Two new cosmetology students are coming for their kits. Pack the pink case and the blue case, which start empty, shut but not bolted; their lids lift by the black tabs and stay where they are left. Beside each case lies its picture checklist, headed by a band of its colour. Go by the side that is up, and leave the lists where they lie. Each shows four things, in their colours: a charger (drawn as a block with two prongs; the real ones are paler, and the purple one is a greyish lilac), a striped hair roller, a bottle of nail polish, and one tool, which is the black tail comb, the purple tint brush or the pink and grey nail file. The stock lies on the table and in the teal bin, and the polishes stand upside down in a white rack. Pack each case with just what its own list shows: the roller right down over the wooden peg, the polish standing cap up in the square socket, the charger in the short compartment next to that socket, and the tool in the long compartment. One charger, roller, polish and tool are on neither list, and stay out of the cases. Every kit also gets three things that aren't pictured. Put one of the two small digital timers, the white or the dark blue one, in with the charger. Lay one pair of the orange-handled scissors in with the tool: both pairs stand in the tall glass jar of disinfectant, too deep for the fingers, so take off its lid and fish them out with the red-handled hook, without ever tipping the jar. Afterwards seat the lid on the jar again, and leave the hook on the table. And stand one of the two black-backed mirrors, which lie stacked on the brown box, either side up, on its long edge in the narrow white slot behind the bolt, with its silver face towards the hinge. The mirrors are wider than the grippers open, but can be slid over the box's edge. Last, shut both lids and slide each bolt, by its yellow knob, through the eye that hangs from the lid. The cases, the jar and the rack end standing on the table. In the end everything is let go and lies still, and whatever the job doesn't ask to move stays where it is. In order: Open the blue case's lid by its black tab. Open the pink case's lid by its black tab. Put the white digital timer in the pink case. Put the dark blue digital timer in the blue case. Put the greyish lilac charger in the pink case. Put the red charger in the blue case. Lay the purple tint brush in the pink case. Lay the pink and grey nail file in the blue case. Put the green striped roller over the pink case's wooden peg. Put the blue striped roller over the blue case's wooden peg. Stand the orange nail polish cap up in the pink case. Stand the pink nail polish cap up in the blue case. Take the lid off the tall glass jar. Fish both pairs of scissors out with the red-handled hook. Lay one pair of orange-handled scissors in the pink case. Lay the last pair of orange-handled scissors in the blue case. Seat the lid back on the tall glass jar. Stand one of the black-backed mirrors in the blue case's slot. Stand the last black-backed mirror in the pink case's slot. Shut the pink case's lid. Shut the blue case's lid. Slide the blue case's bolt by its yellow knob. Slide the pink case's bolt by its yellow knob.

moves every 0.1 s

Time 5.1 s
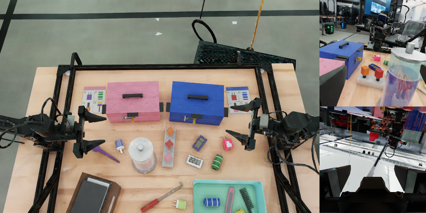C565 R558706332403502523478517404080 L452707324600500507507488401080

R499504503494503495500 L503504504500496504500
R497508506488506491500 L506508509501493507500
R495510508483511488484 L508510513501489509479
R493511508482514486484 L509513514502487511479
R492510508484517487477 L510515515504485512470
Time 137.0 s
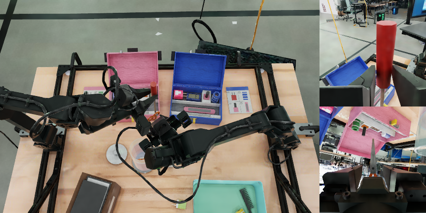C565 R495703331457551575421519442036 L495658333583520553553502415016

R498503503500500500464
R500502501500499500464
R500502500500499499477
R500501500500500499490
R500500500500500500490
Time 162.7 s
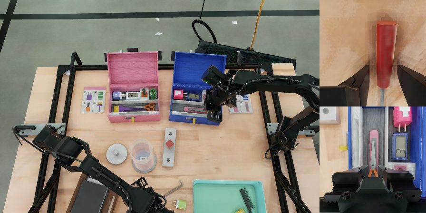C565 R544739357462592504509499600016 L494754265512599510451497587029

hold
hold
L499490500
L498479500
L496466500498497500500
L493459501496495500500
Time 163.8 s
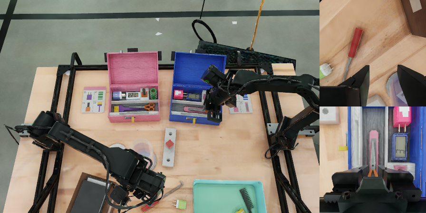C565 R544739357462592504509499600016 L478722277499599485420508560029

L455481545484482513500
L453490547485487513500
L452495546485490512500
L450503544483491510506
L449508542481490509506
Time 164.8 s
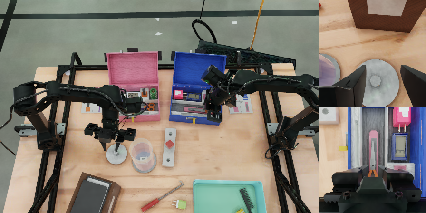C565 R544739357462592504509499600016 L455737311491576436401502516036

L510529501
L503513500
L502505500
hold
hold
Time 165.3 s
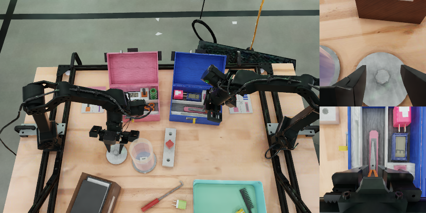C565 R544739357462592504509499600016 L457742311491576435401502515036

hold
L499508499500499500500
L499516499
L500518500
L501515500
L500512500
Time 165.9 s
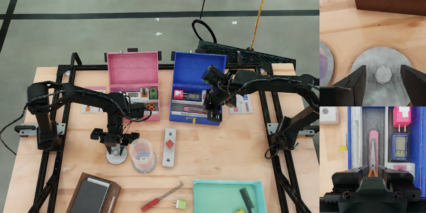C565 R544739357462592504509499600016 L457749311492576435401502515036

L500509500
L500504500500500500471
L500501500501500501471
L500500500500500500481
L501500500500500500491
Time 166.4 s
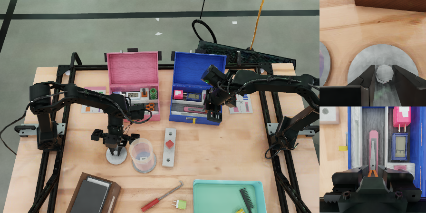C565 R544739357462592504509499600016 L457750311492576435401502515017

L500501500500500500491
L501500500500500500491
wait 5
L500492500
L499483500
L500467500500499499490
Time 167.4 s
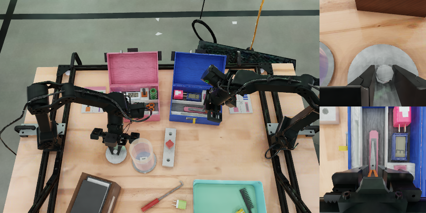C565 R544739357462592504509499600016 L457746311492576435401502515017

L502456500500498498490
L504445500499495496490
L504441500498493496490
L505438499498491496490
L503438498499491497490
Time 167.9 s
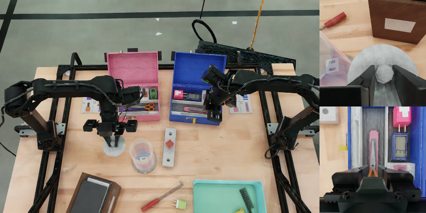C565 R544739357462592504509499600016 L459718312503575434400508504017

L511439496500487501490
L518443494500484505490
L535458490501481507490
L549474487501481507490
L551493484499485503490
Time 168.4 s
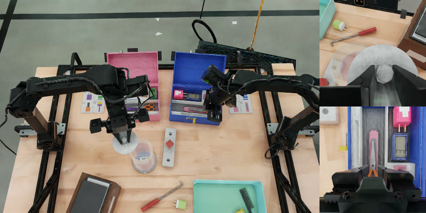C565 R544739357462592504509499600016 L475698308515577438403499476017

L546504485497488498490
L528513491498494497490
L512516496499497498490
L502511499
L500504499
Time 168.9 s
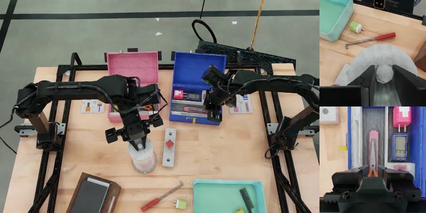C565 R544739357462592504509499600016 L485704305522576439405502468017

hold
hold
hold
L500504500500501499490
L501508499
L501510499
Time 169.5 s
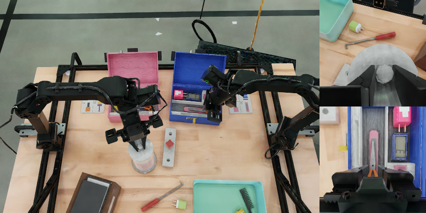C565 R544739357462592504509499600016 L485705305522576438405502468017

L501510500
L501506500
hold
hold
hold
hold
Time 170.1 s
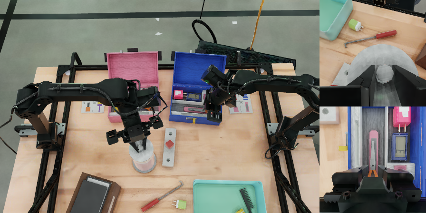C565 R544739357462592504509499600016 L485707305522576438405502468017

L500500500499500499514
L500500500500500499514
L500499500500500500512
hold
hold
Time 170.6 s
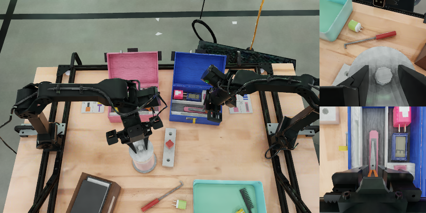C565 R544739357462592504509499600016 L485707304522575438405502469030

hold
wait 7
R491493494505493504500 L499491502
R482485489510487508500 L498480504
R469474478519477513500 L488473494501497506500
R460466471525470517500 L478473482502495514500
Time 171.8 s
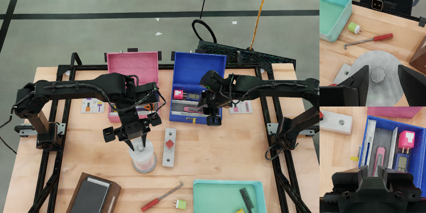C565 R537734353452587508492487599016 L484701305521576439405501468030

R457461463528469519500 L467489464506490522500
R460461462529472519500 L460506453509486526500
R461461458529476518500 L453516450512482527507
R463463456529479517500 L451518456514481524507
R464465453527484516505 L447518463517479519508
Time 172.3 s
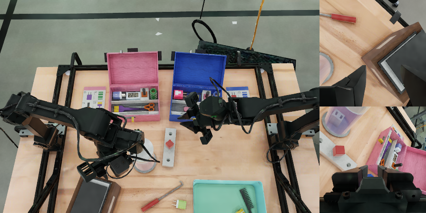C565 R516716333422561514462436567016 L464703284499590456422472444036

R463467452526487516505 L443518468519477516500
R462470452524491515505 L440518476522474511507
R463474450521493514500 L439518480522472506505
R463480447518495513500 L446523488519474500500
R462486446516497512500 L455528493516476495500
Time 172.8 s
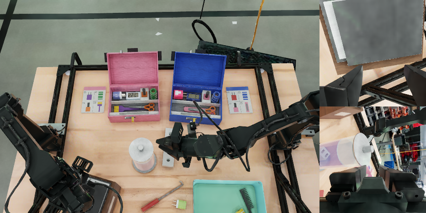C565 R495702305406530518475407526022 L432714272497600493462492408044

R463494444514498511500 L475528497509485496500
R464500444513499511500 L489524498504494498500
R466510444511501509500 L499513500
R468516444509502508500 L499504500
R472526446508502507500
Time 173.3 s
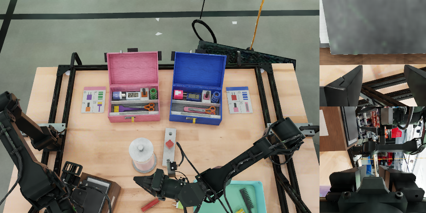C565 R478706277403510521492401507022 L427721271501600499470500405044

R474532448507502507500
R475536456506502506500
R476537463505502505500
R479526479503501503500
R481514492
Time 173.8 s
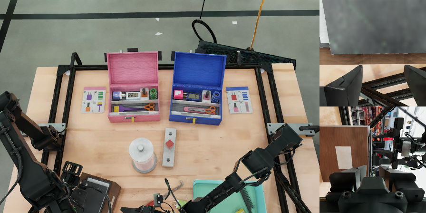C565 R467723259403500524499400498022 L427721271501600499470499405044

R489505499
R496502500
hold
hold
hold
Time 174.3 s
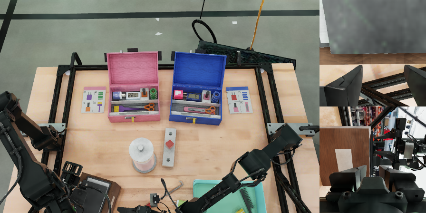C565 R465723259403500524500400498022 L427721271501600499470499405044

hold
L503502498
L506505497499500499500
L510503496
L512501497
L517499496
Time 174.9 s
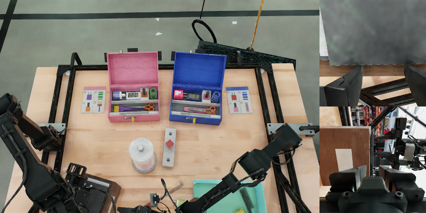C565 R465723259403500524499400498022 L431722270502600498471499404044

L521499494
L521499494
L520500494
L515499496
L510499497
